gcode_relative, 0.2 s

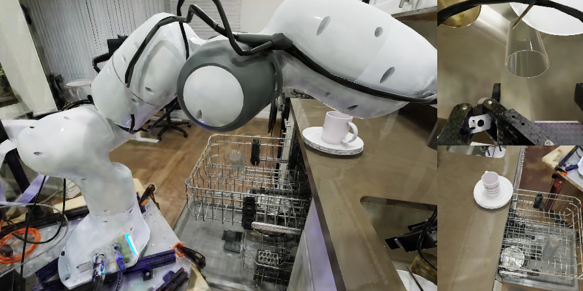R 494 -467 182, 9 50 -86, -98 20 1, 84. Camera -31 -491 580, 53 72 -45, 81 -59 0

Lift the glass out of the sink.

G91 G1 X2.5 Y10.4 Z-22.4 A2.0 B-0.5 C3.2 S83.9
